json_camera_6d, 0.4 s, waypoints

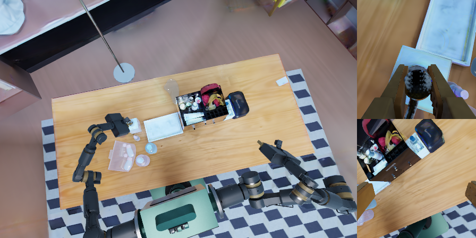R 421 124 982, -17 -36 92, 90 32 29, 72. L -312 22 1308, 49 -11 87, 53 83 -19, 15. Camera 1475, 0 -22 -98
{"right": {"position": [0.421, 0.124, 0.982], "rotation": [0.402, -0.875, -0.269, 0.900, 0.322, 0.295], "gripper": 0.072}, "left": {"position": [-0.312, 0.022, 1.308], "rotation": [0.696, -0.551, -0.461, 0.529, 0.827, -0.190], "gripper": 0.015}}

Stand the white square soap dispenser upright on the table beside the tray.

{"right": {"position": [0.421, 0.124, 0.982], "rotation": [0.401, -0.876, -0.269, 0.900, 0.322, 0.295], "gripper": 0.072}, "left": {"position": [-0.310, 0.023, 1.315], "rotation": [0.694, -0.547, -0.468, 0.526, 0.829, -0.189], "gripper": 0.000}}
